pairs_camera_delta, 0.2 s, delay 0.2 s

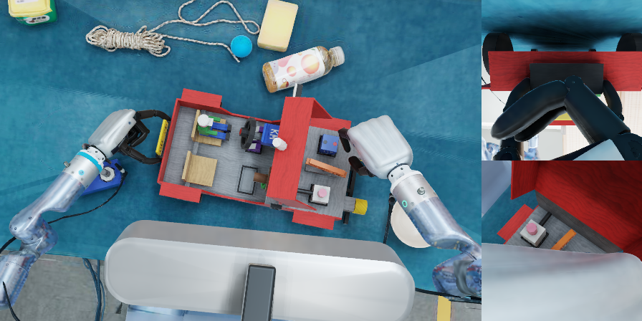R 205 -12 952, -55 29 78, -40 -91 6, 10, tips -27 101 104, -49 109 129, -53 87 95, -55 85 65, -70 83 53. L -169 -40 1061, 95 23 22, 20 -97 17, 81, tips 28 86 132, 44 151 140, 38 76 82, 48 74 63, 62 70 51. Camera 1112, 0 -17 -99

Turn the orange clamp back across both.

R: position x=-16 y=+52 z=+31 rotation rx=+10.4 ry=-2.3 rz=-8.7 grip=-2 thumb thumb_x=+0 thumb_y=+0 thumb_z=+0 index index_x=+0 index_y=+0 index_z=+0 | L: grip=-45 thumb thumb_x=+0 thumb_y=-1 thumb_z=+1 index index_x=+0 index_y=-1 index_z=+0
